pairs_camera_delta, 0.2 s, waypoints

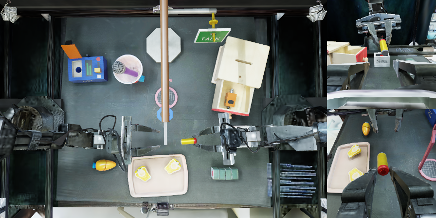R 103 99 693, -91 12 39, -7 -99 15, 17. L -22 96 701, 100 0 1, 0 100 -3, 37. Camera 861, 0 -4 -100

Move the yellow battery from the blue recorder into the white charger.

R: position x=+32 y=+1 z=+4 rotation rx=-0.1 ry=+11.8 rz=-2.0 grip=-7 | L: position x=+0 y=+0 z=+0 rotation rx=+0.0 ry=+0.0 rz=+0.1 grip=+1
